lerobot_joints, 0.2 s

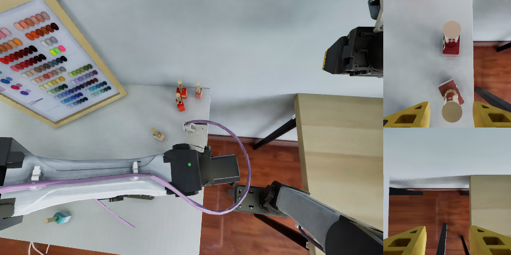R joints -13 78 99 -83 -7 -12, 281 -274 311, 48 1 -88, 1 -100 -1, 34. L joints -78 82 49 -51 -29 -77, 129 9 81, 49 1 -87, 1 -100 -1, 34. Camera 29 -21 606, 31 9 -95, 10 -99 -6
{"right_j1.pos": -12.7, "right_j2.pos": 77.7, "right_j3.pos": 98.7, "right_j4.pos": -82.8, "right_j5.pos": -6.9, "right_j6.pos": -11.8, "right_grip.pos": 36, "left_j1.pos": -77.7, "left_j2.pos": 82.0, "left_j3.pos": 49.0, "left_j4.pos": -51.0, "left_j5.pos": -28.8, "left_j6.pos": -76.6, "left_grip.pos": 36}

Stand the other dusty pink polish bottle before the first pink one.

{"right_j1.pos": -12.7, "right_j2.pos": 77.7, "right_j3.pos": 98.7, "right_j4.pos": -82.8, "right_j5.pos": -6.9, "right_j6.pos": -11.8, "right_grip.pos": 37, "left_j1.pos": -76.5, "left_j2.pos": 82.6, "left_j3.pos": 46.8, "left_j4.pos": -47.3, "left_j5.pos": -28.8, "left_j6.pos": -75.1, "left_grip.pos": 37}
